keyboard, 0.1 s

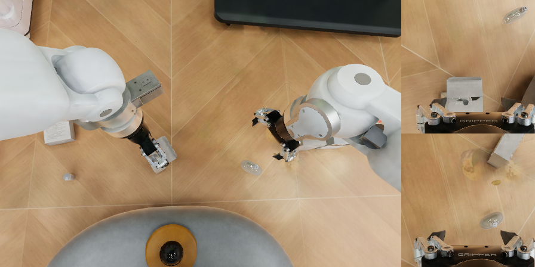R 229 591 120, 0 100 0, 53 0 -85, 87. L -34 624 94, 30 94 -16, 50 -30 -81, 89. Camera 776, 11 97 22, 99 -11 0

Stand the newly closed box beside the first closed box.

L> d5 w4 k3 l2
